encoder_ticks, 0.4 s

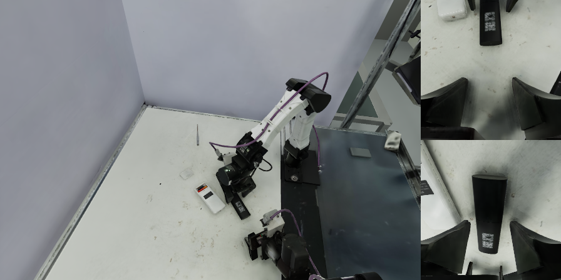R joints 43 97 57 -45 13 96, 223 -94 21, 22 -9 -97, -78 -61 -12, 60. L joints -71 83 4 55 -16 -7, 135 39 24, 54 -75 -39, -81 -58 -1, 72. Camera 234 381 826, 12 -67 -73, -98 -19 1
2538,3155,2699,1539,2191,3140,60,1235,2990,2093,2671,1871,1970,72

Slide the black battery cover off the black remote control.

2491,3159,2771,1450,2175,3101,50,1251,3008,2140,2691,1882,1969,72
